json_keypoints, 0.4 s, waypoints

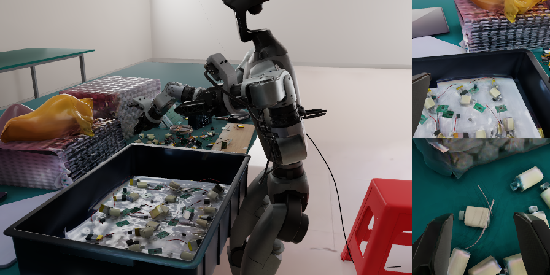R 418 -183 52, 61 -36 -71, -50 -86 1, 42. L 156 284 267, 90 -35 -25, -35 -94 2, 82. Camera 17 1053 457, 13 -94 -32, -99 -14 0
{"right": {"points": [345.7, -140.6, 137.2, 433.8, -156.8, 51.7, 402.9, -210.1, 52.1]}, "left": {"points": [47.2, 325.6, 298.0, 137.8, 236.6, 268.6, 173.5, 331.9, 266.3]}}

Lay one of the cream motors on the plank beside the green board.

{"right": {"points": [359.5, -138.3, 98.4, 446.1, -160.0, 12.6, 412.2, -210.5, 12.7]}}
